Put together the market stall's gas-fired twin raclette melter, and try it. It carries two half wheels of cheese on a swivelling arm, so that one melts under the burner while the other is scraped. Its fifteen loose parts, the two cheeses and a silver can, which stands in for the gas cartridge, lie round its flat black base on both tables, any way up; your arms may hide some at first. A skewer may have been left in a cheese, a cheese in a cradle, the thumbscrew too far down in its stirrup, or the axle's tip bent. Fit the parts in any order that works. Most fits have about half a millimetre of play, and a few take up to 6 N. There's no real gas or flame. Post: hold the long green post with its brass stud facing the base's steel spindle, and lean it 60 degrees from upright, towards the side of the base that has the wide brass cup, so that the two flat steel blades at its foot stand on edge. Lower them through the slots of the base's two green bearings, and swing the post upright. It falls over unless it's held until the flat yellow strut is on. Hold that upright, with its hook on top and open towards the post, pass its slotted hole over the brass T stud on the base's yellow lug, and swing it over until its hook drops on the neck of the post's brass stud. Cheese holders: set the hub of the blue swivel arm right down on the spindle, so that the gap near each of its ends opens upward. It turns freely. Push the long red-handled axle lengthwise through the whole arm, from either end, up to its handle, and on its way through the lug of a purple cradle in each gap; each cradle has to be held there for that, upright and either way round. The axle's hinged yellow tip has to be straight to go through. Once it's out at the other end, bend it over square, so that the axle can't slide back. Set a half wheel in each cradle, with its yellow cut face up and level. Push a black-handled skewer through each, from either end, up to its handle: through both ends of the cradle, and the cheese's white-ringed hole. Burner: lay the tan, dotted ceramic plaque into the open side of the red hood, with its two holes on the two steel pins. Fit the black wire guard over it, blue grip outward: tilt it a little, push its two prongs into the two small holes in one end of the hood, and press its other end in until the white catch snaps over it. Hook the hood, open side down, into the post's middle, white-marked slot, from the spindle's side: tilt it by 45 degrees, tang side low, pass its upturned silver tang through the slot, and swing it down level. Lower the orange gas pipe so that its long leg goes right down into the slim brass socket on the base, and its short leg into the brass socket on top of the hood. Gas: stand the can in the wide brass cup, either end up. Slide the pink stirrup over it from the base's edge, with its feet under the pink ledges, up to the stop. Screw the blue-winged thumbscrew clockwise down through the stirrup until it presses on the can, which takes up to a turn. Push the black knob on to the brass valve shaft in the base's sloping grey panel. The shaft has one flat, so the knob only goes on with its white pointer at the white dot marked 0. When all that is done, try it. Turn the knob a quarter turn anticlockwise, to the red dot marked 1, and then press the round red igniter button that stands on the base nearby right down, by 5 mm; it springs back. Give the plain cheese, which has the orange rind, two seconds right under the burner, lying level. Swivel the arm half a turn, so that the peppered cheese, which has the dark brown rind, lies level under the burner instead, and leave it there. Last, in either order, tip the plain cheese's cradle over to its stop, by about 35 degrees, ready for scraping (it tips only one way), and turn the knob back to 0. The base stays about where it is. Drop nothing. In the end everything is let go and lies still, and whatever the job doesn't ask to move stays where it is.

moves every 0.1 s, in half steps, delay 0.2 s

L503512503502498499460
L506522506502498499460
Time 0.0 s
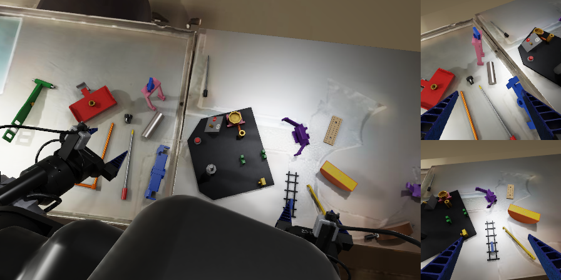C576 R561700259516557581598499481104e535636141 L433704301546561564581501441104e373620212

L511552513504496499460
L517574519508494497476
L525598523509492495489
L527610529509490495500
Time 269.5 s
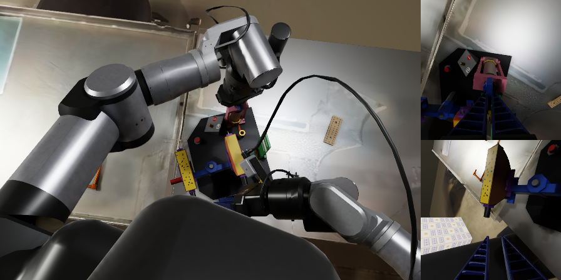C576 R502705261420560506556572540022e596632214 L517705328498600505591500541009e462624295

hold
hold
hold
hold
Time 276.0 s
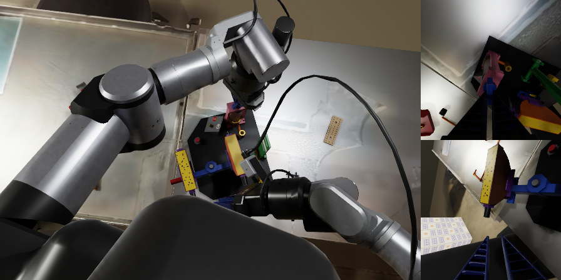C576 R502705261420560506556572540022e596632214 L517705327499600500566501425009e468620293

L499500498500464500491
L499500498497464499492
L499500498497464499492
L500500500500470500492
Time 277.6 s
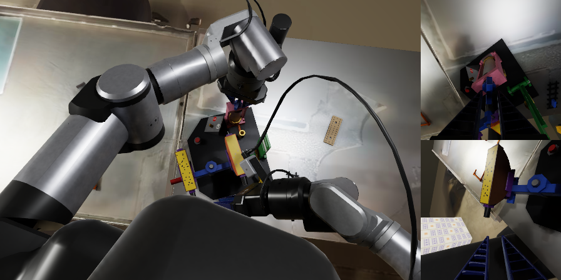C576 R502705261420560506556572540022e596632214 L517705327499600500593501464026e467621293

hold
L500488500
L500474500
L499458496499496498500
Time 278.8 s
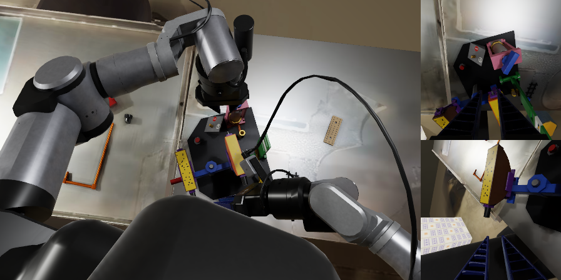C576 R502705261420560506556572540022e596632214 L507697319512599496599489508026e439627299

L480518479488446485500
L484520484487444486500
L487522492487444486500
L491526499487444487500
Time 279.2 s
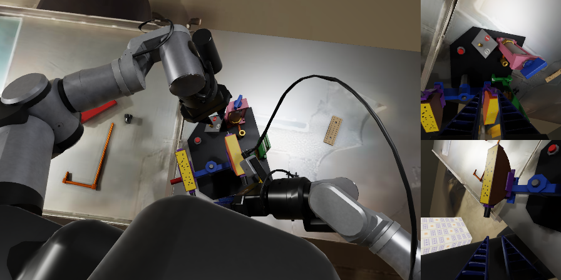C576 R502705261420560506556572540022e596632214 L501701314524597495584482550026e424634294

L494530502485444488500
L500532506485444486500
L504534511485444486500
L511536513485444486500
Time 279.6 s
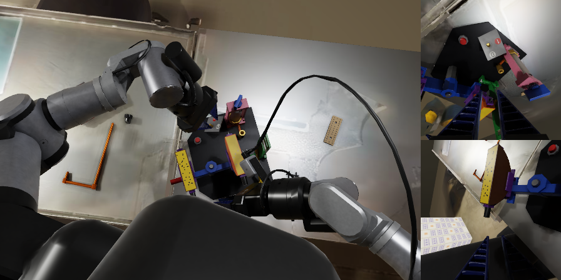C576 R502705261420560506556572540022e596632214 L499707315535594498553482583026e415641287

L511540519485442486500
L511546526483444489500
L515548531483444489500
L517540530487452487500
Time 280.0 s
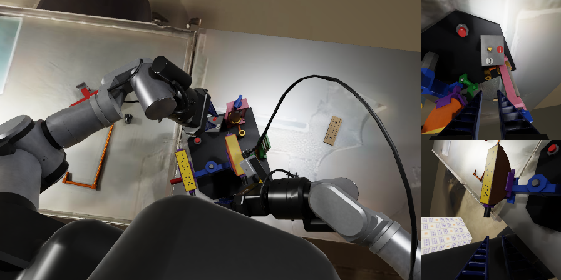C576 R502705261420560506556572540022e596632214 L502715319544590505512489599026e413648280

L513536525489460491500
L508526518492472494500
L506518511496484495500
L500510506497492499500
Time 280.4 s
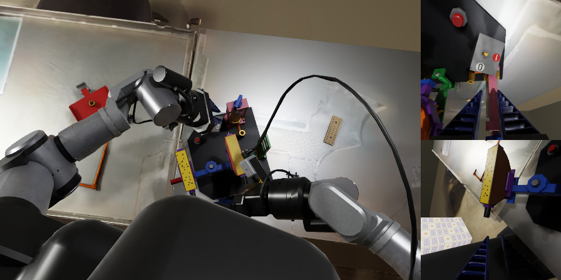C576 R502705261420560506556572540022e596632214 L505722324548587512479498598026e417653275

L501506502
hold
hold
hold
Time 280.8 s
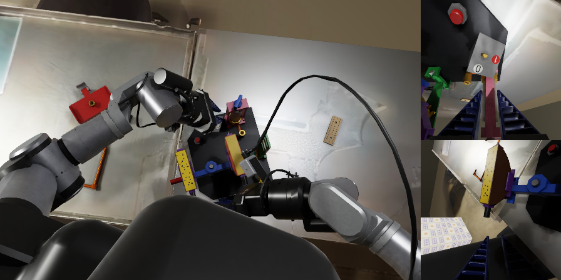C576 R502705261420560506556572540022e596632214 L505724325548587513474500597026e419654274

hold
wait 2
L504508501
L510518503
L514526504500502500500
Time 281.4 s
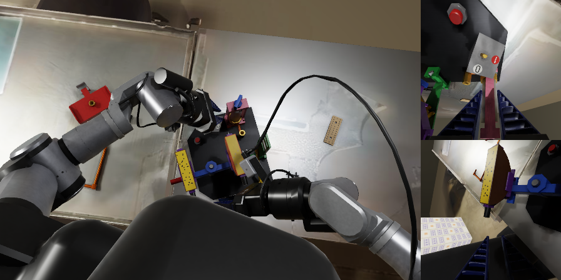C576 R502705261420560506556572540022e596632214 L505724326548587513473500596026e419654274

L514530504
L514530504
L513528502
L511522502
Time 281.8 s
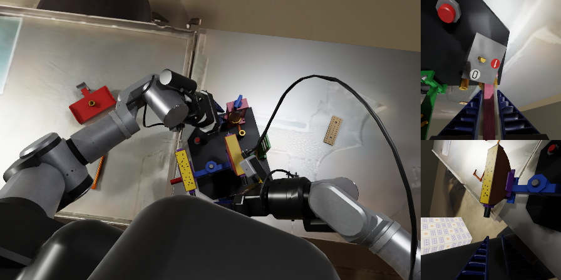C576 R502705261420560506556572540022e596632214 L508729327548587513474500597026e423655274

L509518501
L506510500
L501504497
hold
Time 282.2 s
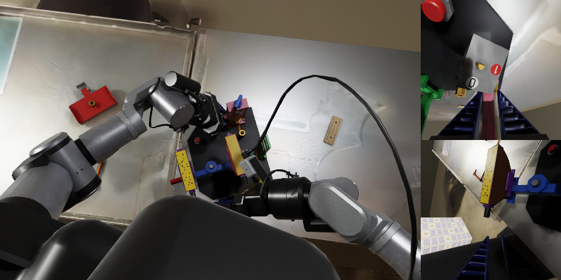C576 R502705261420560506556572540022e596632214 L510733327548587513474500597026e427655275

hold
L500500500500502500473
L500500500500502500473
L498502501500502500485
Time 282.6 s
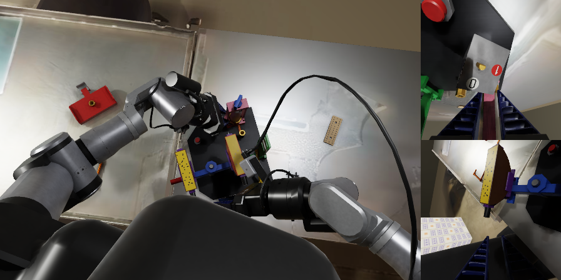C576 R502705261420560506556572540022e596632214 L511733327548587513474500597021e427655275

L498502501500500500484
L498502501500500500484
hold
hold
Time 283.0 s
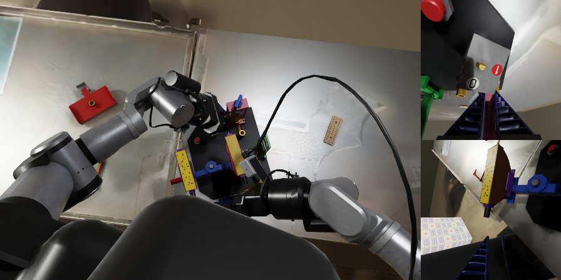C576 R502705261420560506556572540022e596632214 L511733327549587512475500597016e427655275

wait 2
L499500498
L501500496
L502500493
L504500492
L503500490
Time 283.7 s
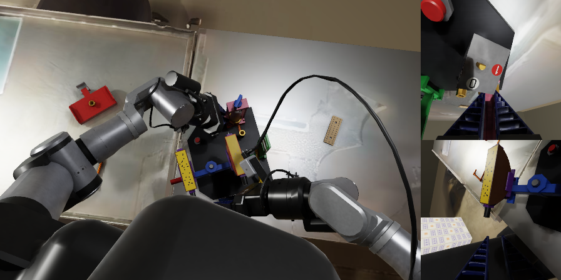C576 R502705261420560506556572540022e596632214 L511733327548587512475500597016e427655275

L505500490497502499490
L503500490
L502500493
L500500500500500500490
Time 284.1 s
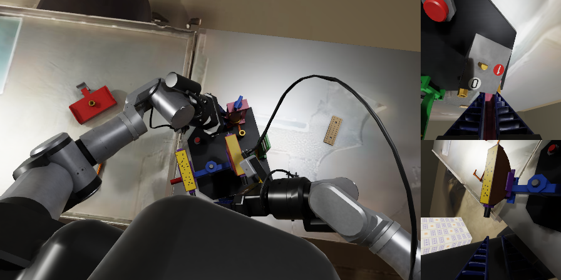C576 R502705261420560506556572540022e596632214 L511733326549587512475500597016e427656275

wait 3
L500500500500500500514
L500500500500500500509
L500500500500500500506
hold
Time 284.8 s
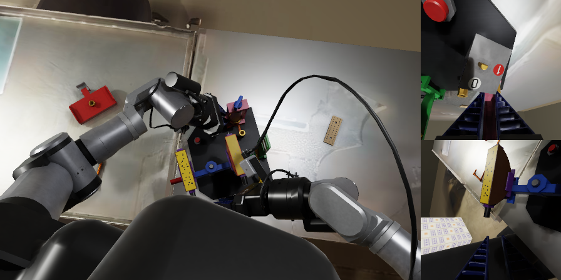C576 R502705261420560506556572540022e596632214 L511733326549587512475500597018e427655275

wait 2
L493488498
L488478496
L475456496
L466438495
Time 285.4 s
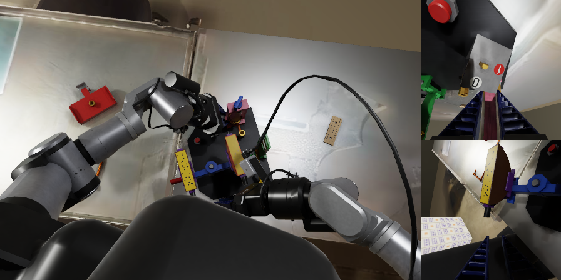C576 R502705261420560506556572540022e596632214 L510732326548587512475501597025e425655275

L453440512489490504500
L446450523475480507500
L447442537471470514500
L448440539467462522500
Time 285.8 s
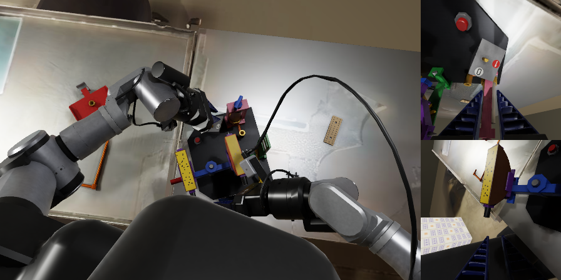C576 R502705261420560506556572540022e596632214 L501722326546589508470507595025e419652276

L479434532472458524500
L502436523476454529500
L539438503484456529500
L558442497490454531500
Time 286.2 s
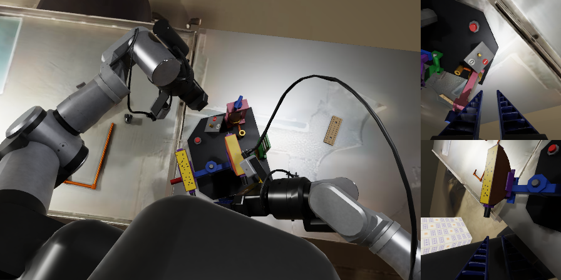C576 R502705261420560506556572540022e596632214 L493710332529596498441520578025e424645286

L576448487495460527500
L578454486500464523500
L564468484502472518500
L552476486503478514500
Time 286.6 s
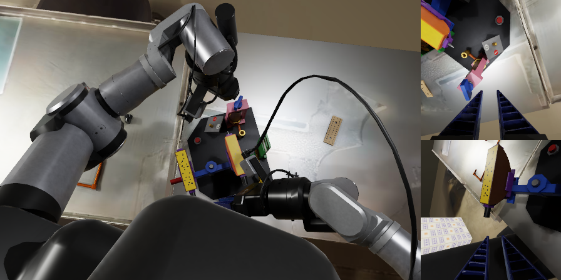C576 R502705261420560506556572540022e596632214 L506698330510600497415510552025e444637293

L531486491501484510500e539462508
L521490495502492506500e519464512
L502496506503496503500
hold
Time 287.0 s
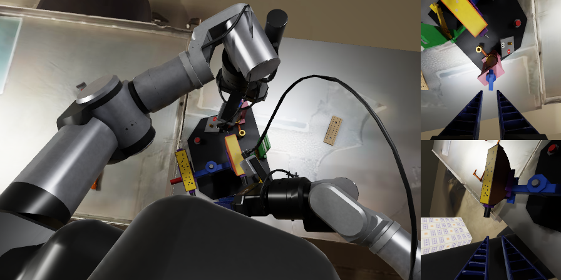C576 R502705261420560506556572540022e596632214 L516694327501600499408502539025e458630293

hold
hold
hold
L501508504494504500494
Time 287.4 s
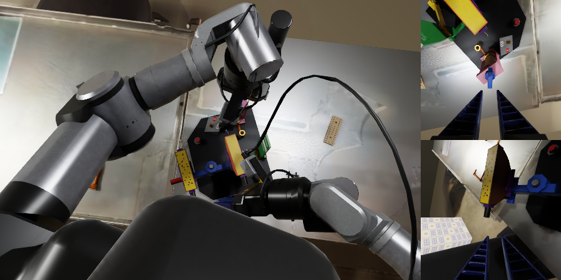C576 R502705261420560506556572540022e596632214 L516694327500600500408500538025e459628294

L502518506489506499494
L498526507487504498500
L498532505487506498500
L499534503494502500500
L499532498e506494500
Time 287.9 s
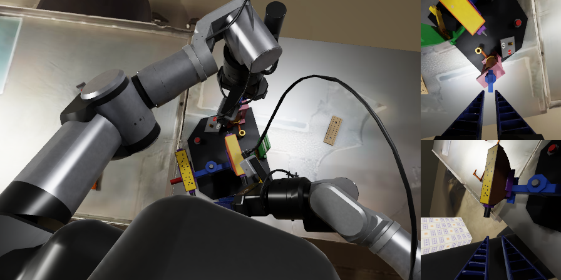C576 R502705261420560506556572540022e596632214 L517698328501600492410505543019e461626294

L499528496e503496501
L491522505
L496512501
L499506498
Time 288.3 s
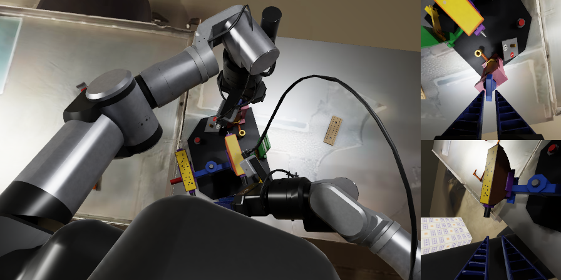C576 R502705261420560506556572540022e596632214 L517704328502600491410506543019e463626293

hold
hold
hold
hold
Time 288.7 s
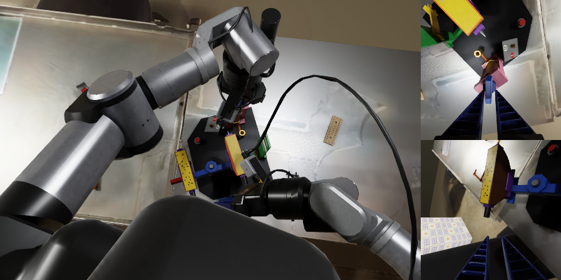C576 R502705261420560506556572540022e596632214 L517705328502600490410506542019e463626293

L498500501500500500481
L498500501500500500481
L500500500500500500492
L500500500500502500492
L500500500500502500492
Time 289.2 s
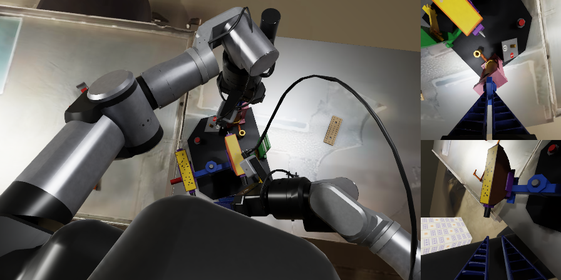C576 R502705261420560506556572540022e596632214 L517705328501600490410505542009e463626293

hold
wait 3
L499500498504500501492
L499500496511500502492
L500500494513502502492
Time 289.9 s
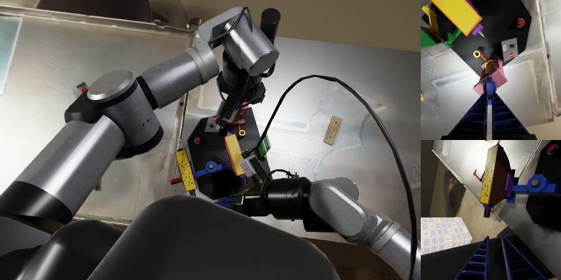C576 R502705261420560506556572540022e596632214 L517705328501600491410505543009e463626293

L502500493511502501492
L501500496506500500492
hold
hold
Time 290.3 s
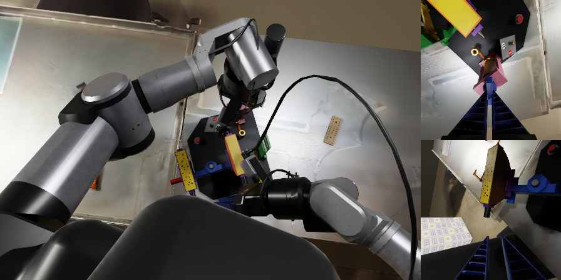C576 R502705261420560506556572540022e596632214 L517705328500600499410501543009e460629293

hold
hold
hold
hold
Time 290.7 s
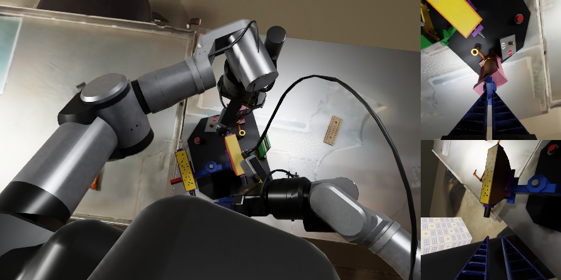C576 R502705261420560506556572540022e596632214 L517705327500600500410500543009e459629293

L500500500500524500492
L500500500500546500492
L500500500500500500492
L500500500500500500492
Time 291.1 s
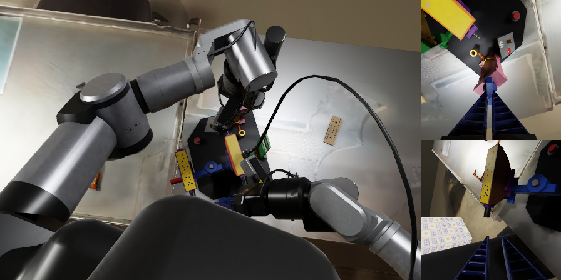C576 R502705261420560506556572540022e596632214 L516705328500600500413500550009e459629294

L499500498500516500492
hold
hold
hold
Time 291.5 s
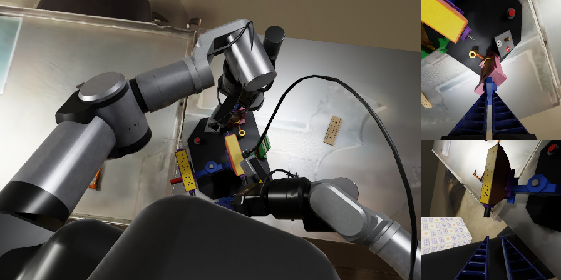C576 R502705261420560506556572540022e596632214 L516705328500600500419500558009e458629294

hold
L500500500500524500492
L500504500500546500492
L500504500500552500492
L500502500498552501492
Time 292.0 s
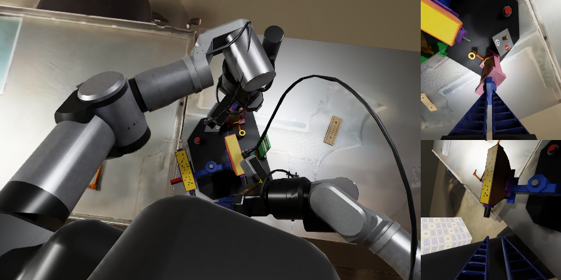C576 R502705261420560506556572540022e596632214 L517705328500600500427500568009e458629294

L500502500498550501492
L498502501500550500492
L498502501500550500492
L498502501500550500492
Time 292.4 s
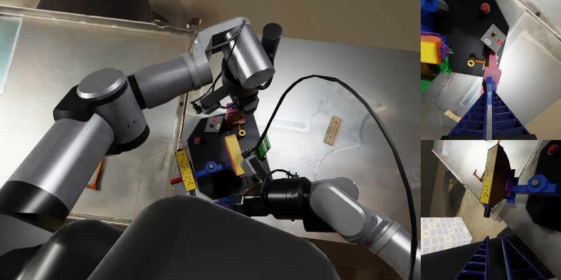C576 R502705261420560506556572540022e596632214 L517705328500600500460500591009e458627295

L498502501500550500492
L499502503501550502492
L499502503501550502492
L498502501500550500492
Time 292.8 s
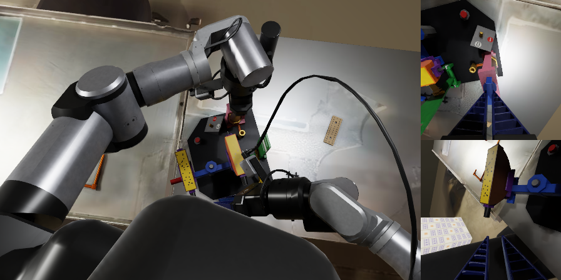C576 R502705261420560506556572540022e596632214 L517705328500600500498500600009e458626295

L496502501500550500492
L500500500500500500491
L500500500500500500491
L500500500500518500491
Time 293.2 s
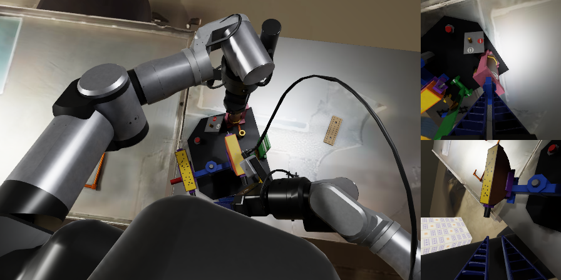C576 R502705261420560506556572540022e596632214 L517705328501600500529500596009e459625296

hold
hold
hold
L500500500500500500540
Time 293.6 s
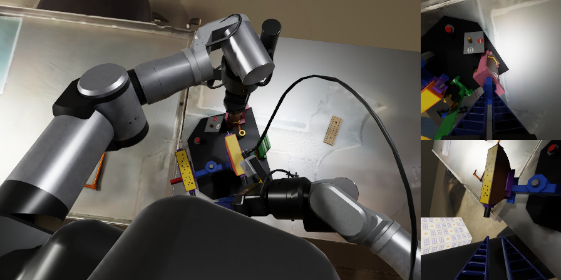C576 R502705261420560506556572540022e596632214 L517705328501600500533500594009e459625296

L500500500500500500540
L500500500500500500540
L500500500500500500540
L500500500500500500534
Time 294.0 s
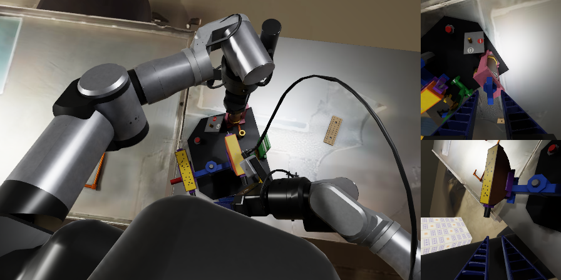C576 R502705261420560506556572540022e596632214 L517706328501600500533500594045e459625296

L500500500500500500519
L500500500500500500505
hold
hold
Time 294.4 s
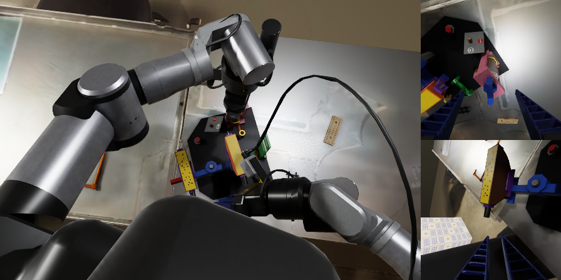C576 R502705261420560506556572540022e596632214 L517706328501600500533500594085e459625296

hold
L500488500
L500474500
L499456504
L496448506504502499500
L471472508509510497500
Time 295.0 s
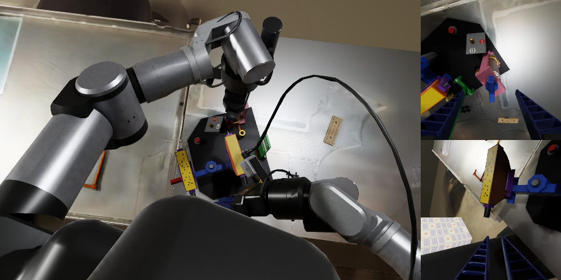C576 R502705261420560506556572540022e596632214 L517704327500600500533500594085e458624296

L448498509513518495500
L413518513518526498500
L399522514523536498500
L386528514526540502500
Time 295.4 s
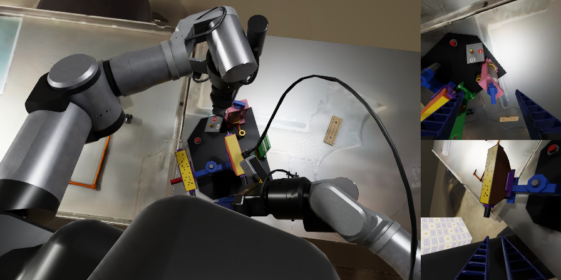C576 R502705261420560506556572540022e596632214 L508699330502600507541493591085e444624299

L384528513528542503500
L381530509527542505500
L379532506525544506500
L381534505524546509500e387486448
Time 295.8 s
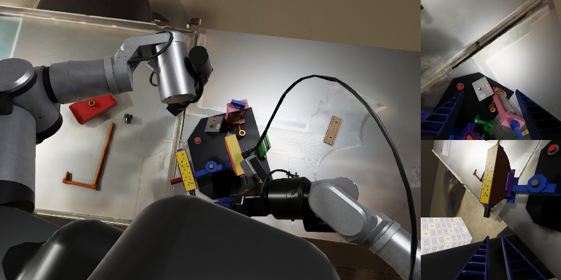C576 R502705261420560506556572540022e596632214 L483704334505596527566477572085e417625297

L377534504525544512500e398480444
L380534503524546513500
L380536501521548518500
L380538501519548519500
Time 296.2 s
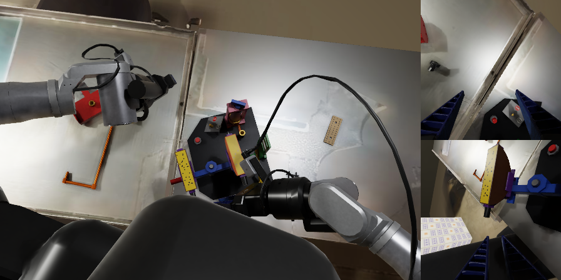C576 R502705261420560506556572540022e596632214 L457711338510590543587471540085e394621287

L381540499515550520500
L377542500514550523500
L384540500512550523500e472484467
L389542498508550525500
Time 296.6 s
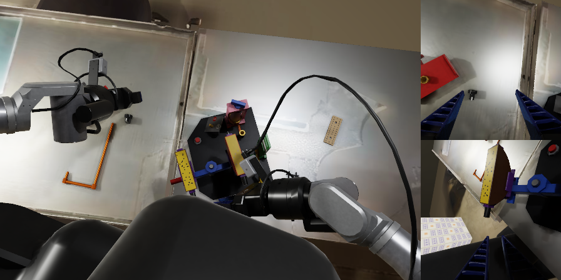C576 R502705261420560506556572540022e596632214 L434718338516584551598482499085e382613279

L394538500508550523500
L399538497505552521500
L403540493501552521500
L418536496500552519500
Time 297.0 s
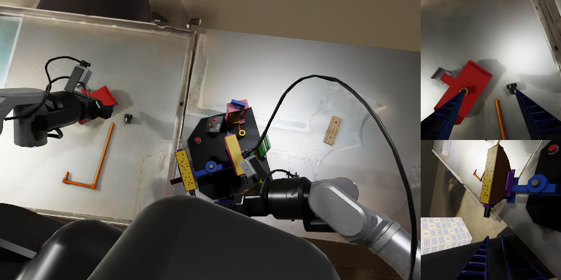C576 R502705261420560506556572540022e596632214 L416726337522584550593497464085e378610275

L428534495501550516500
L443530494500542513500
L451524494499534511500
L470514498500524506500
